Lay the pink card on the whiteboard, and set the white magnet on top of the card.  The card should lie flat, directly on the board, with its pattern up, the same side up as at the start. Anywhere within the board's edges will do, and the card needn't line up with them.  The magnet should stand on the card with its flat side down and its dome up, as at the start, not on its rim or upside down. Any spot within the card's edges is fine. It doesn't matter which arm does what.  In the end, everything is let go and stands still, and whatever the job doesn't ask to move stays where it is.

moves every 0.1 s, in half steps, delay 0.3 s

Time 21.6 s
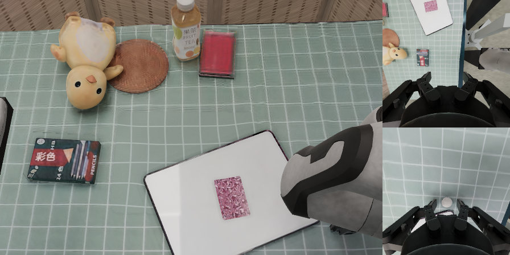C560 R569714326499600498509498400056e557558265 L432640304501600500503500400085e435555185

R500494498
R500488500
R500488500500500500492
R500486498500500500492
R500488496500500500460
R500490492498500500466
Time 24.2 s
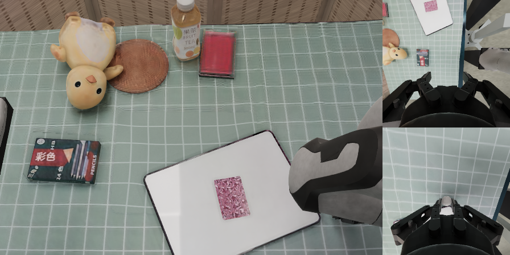C560 R569707326499600497509497400026e558554259 L432640304501600500503500400085e435555185

hold
hold
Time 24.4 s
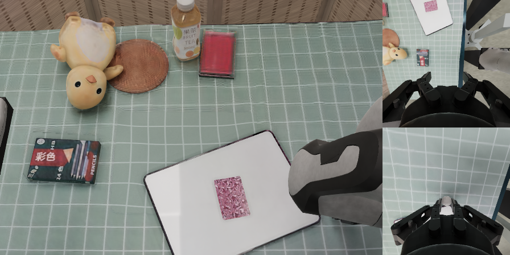C560 R568706325499600497509497400026e558554258 L432640304501600500503500400085e435555185

hold
hold
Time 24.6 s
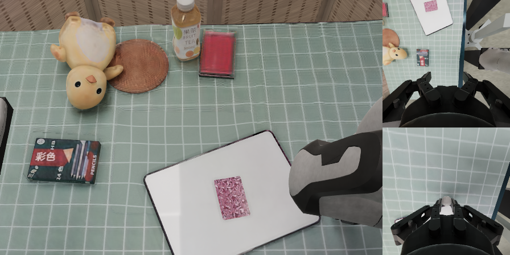C560 R568706325499600497509498400026e558554257 L432640304501600500503500400085e435555185

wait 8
R486502501
R472502505
R446500507
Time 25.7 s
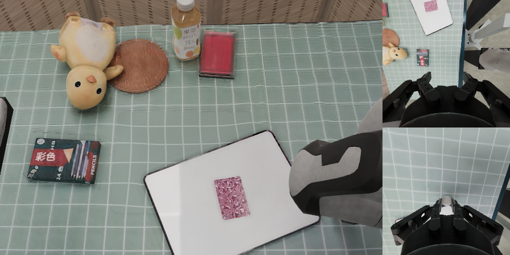C560 R568706326499600498509498400026e558554257 L432640304501600500503500400085e435555185

R427500511
R413500514
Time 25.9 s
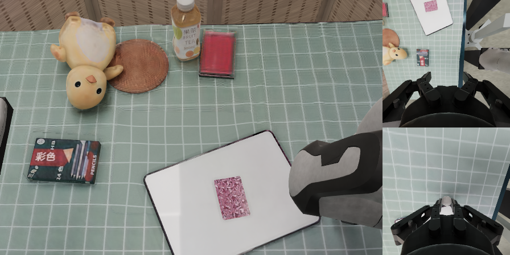C560 R568706326499600498509498400026e558554257 L432640304501600500503500400085e435555185

R407500516
R409500518
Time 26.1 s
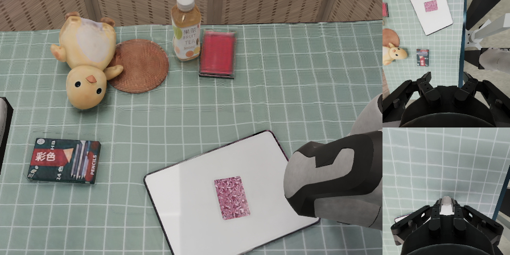C560 R565706326499600498509498400026e557554257 L432640304501600500503500400085e435555185

R411500520
R411500522
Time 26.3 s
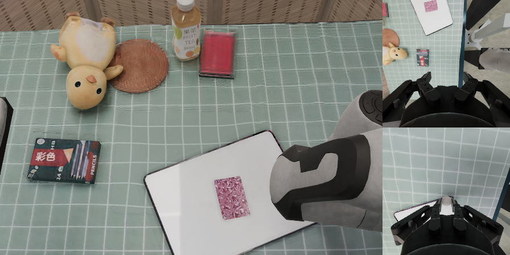C560 R559706326499600498509498400026e555554257 L432640304501600500503500400085e435555185

R413502524
R411502524
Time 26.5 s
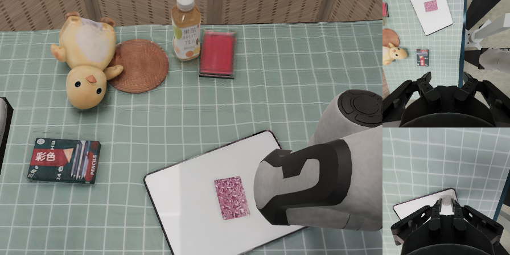C560 R552706326499600498510498400026e554554257 L432640304501600500503500400085e435555185

R411502522
R411502522
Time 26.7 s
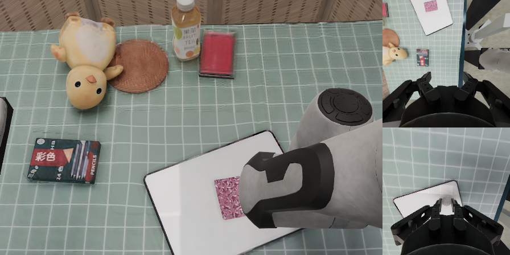C560 R545706327499600498510499400026e552554257 L432640304501600500503500400085e435555185

R415502520
R435502517
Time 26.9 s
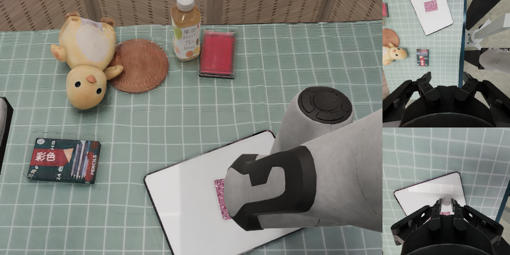C560 R541706328499600499510499400026e550555258 L432640304501600500503500400085e435555185

R445504513
R455506512
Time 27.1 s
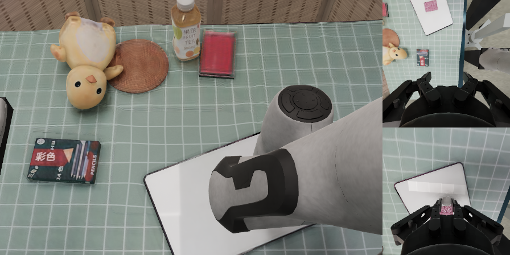C560 R533706329499600500510500400026e547555258 L432640304501600500503500400085e435555185

R457506510
R466504508
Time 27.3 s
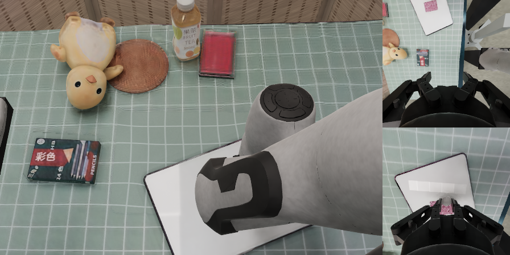C560 R528706330499600500510500400026e546556259 L432640304501600500503500400085e435555185

R470508509
R476510507
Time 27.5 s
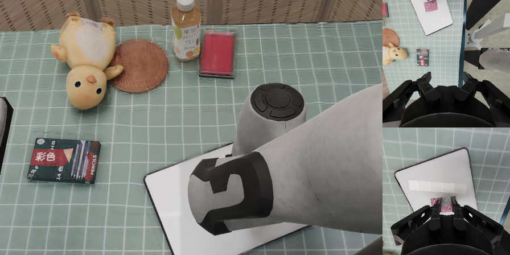C560 R526707331499600500510500400026e545556260 L432640304501600500503500400085e435555185

R478512507
R478514507
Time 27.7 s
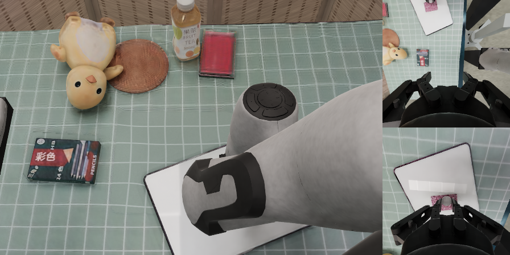C560 R523707331499600500509500400026e543557260 L432640304501600500503500400085e435555185

R480510507
R482512507
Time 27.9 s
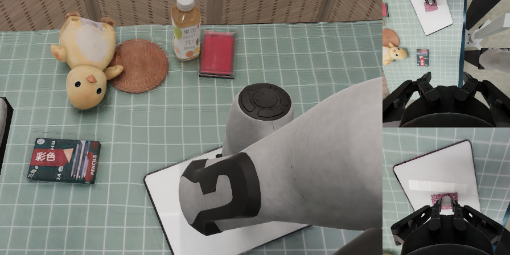C560 R522708331499600500510500400026e543557261 L432640304501600500503500400085e435555185

R486514507
R488510505
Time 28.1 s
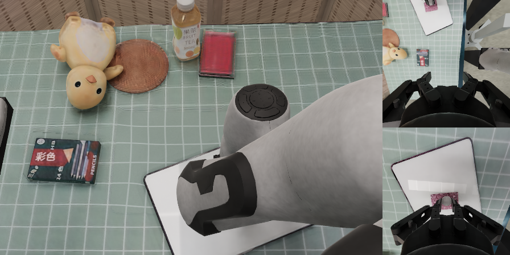C560 R521709331499600499510500400026e542558262 L432640304501600500503500400085e435555185

R488506507
R488502507
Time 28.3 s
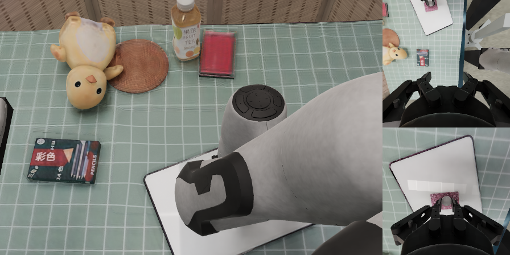C560 R520710331500600499510499400026e542559263 L432640304501600500503500400085e435555185

R488500509
R488500507
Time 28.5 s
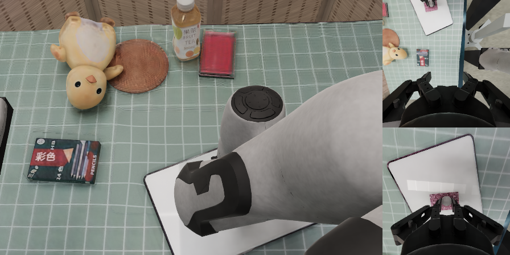C560 R520711331500600499510499401026e541559263 L432640304501600500503500400085e435555185

R488500507
R490500508
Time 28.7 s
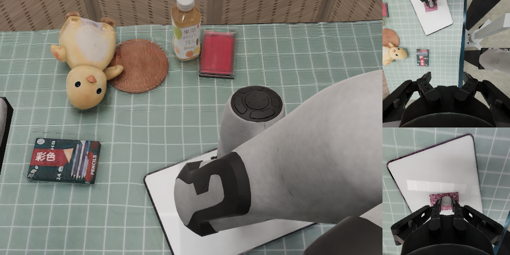C560 R520711331500600499510499401026e541559264 L432640304501600500503500400085e435555185

R492500504
hold
hold
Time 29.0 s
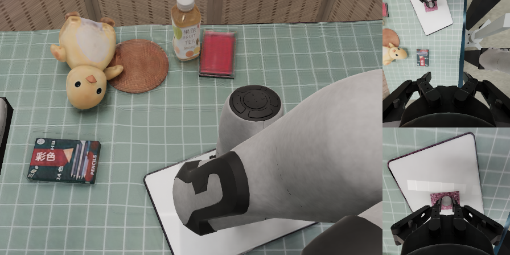C560 R520711332500600499510499400026e541560264 L432640304501600500503500400085e435555185

hold
hold
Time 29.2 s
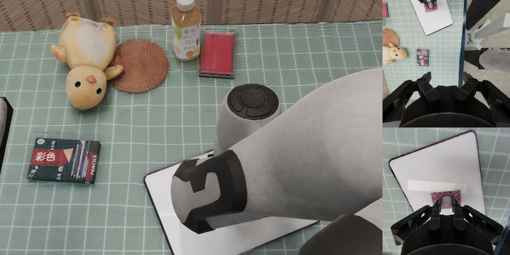C560 R519711332500600499510499400026e541560264 L432640304501600500503500400085e435555185

hold
hold
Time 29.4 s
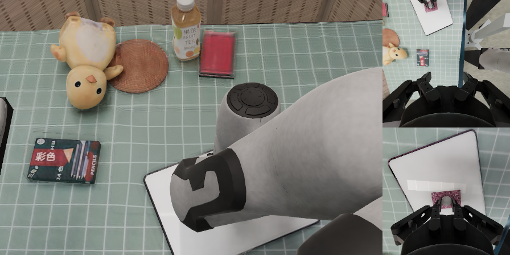C560 R519711333499600498509499400026e540560264 L432640304501600500503500400085e435555185

hold
hold
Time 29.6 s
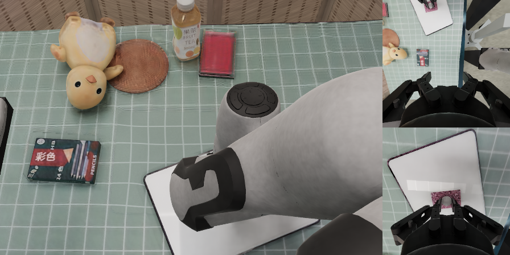C560 R519711332499600498509498400026e540560264 L432640304501600500503500400085e435555185

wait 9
R502500498500500500536
R502500498500500500536
R502500498500500500535
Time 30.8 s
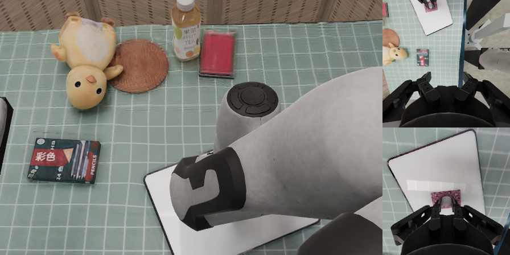C560 R519711332499600498509498400026e541560264 L432640304501600500503500400085e435555185

R500498502502500500526
R500486502502500500517
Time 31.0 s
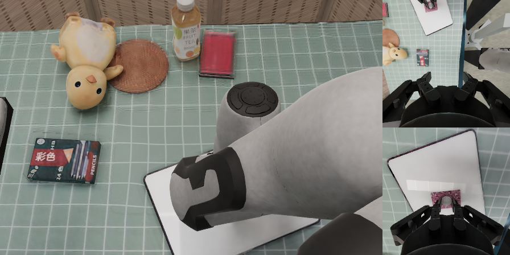C560 R519711332499600497509498400032e541560264 L432640304501600500503500400085e435555185

R498474502502500500508
R498452502
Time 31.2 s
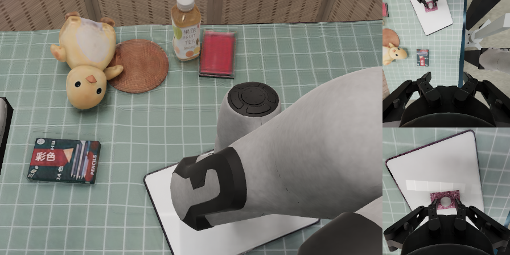C560 R519711332499600497509497400050e541560264 L432640304501600500503500400085e435555185

R498430502
R500406502
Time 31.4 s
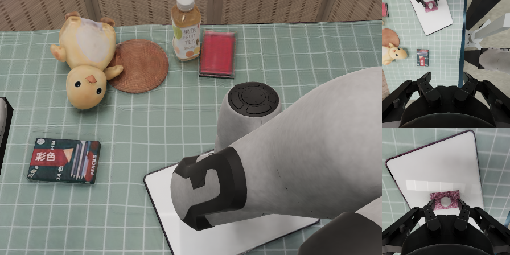C560 R519711332499600497509497400062e541560264 L432640304501600500503500400085e435555185

R504390500
R504388498
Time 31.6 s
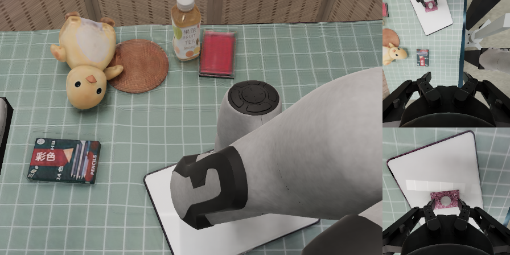C560 R519710332499600497509497400062e541559263 L432640304501600500503500400085e435555185

R504390496
R502402492
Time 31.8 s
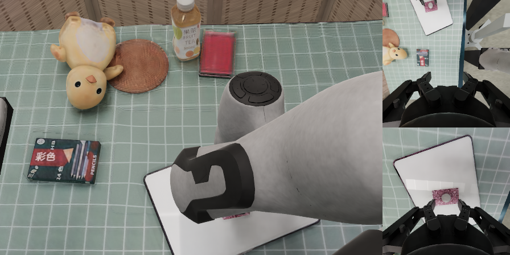C560 R518704332498600496510497401062e543557260 L432640304501600500503500400085e435555185

R504414492
R504428492
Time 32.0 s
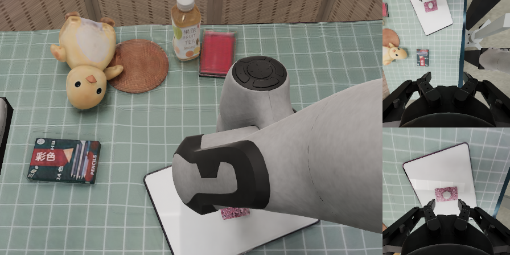C560 R518697333498600496510497401062e546554255 L432640304501600500503500400085e435555185

R504438492
R504456494
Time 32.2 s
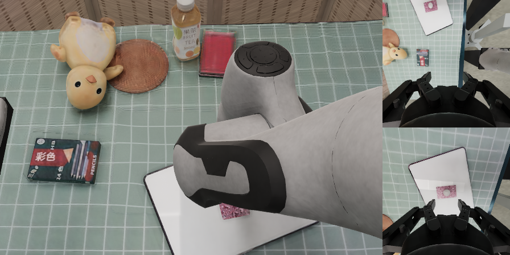C560 R518690333498600497510497401062e549552250 L432640304501600500503500400085e435555185

R504472494
R506484496
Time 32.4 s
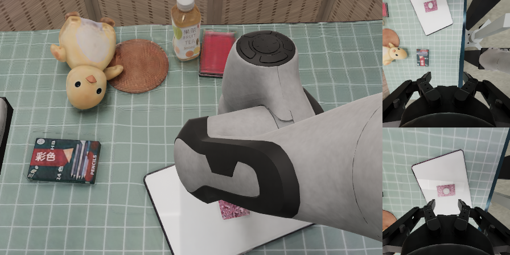C560 R518685333498600497510497401062e551551247 L432640304501600500503500400085e435555185

R506490496
R506492496
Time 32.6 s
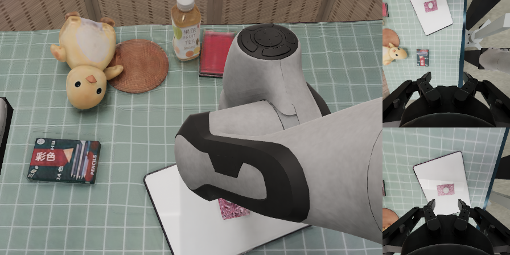C560 R518682333497600497510497401062e552550245 L432640304501600500503500400085e435555185

R506492498
R504492496
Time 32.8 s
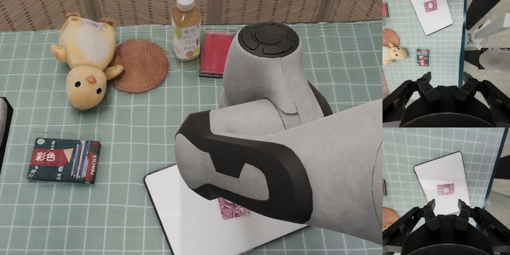C560 R518682332497600497510497401062e552550244 L432640304501600500503500400085e435555185

R502494496
R500496496
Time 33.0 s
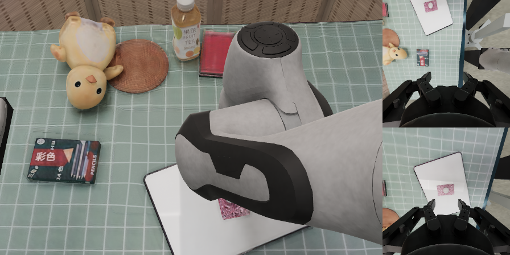C560 R519682333498600497510497401062e552550244 L432640304501600500503500400085e435555185

hold
hold
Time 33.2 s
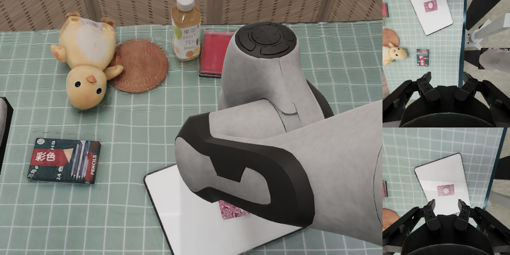C560 R519681333499600498509498400062e552549244 L432640304501600500503500400085e435555185

hold
hold
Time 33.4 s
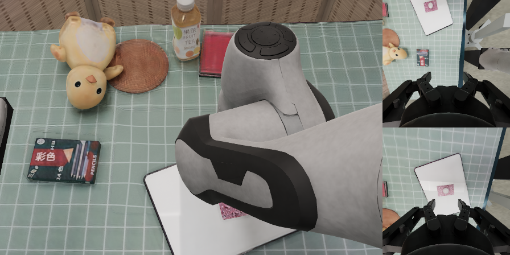C560 R519681332499600498509498400062e552549243 L432640304501600500503500400085e435555185

hold
hold
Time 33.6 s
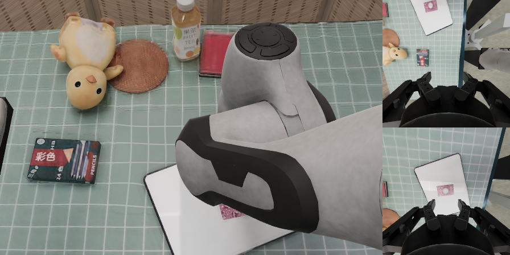C560 R519681332499600498509498400062e553549243 L432640304501600500503500400085e435555185

hold
hold
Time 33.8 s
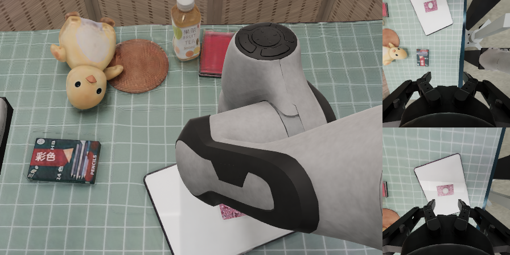C560 R519681332499600498509498400062e553549243 L432640304501600500503500400085e435555185

hold
hold
